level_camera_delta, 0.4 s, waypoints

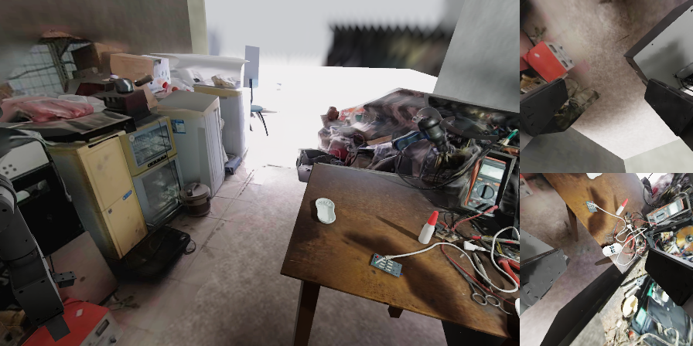R 474 188 111, -3 81 59, 82 -32 48, 86. L -416 519 297, 0 100 -6, 73 -4 -68, 86. Base. Head 0 30. Camera 494, 1 50 87, 100 -2 0

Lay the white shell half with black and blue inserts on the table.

B518509509
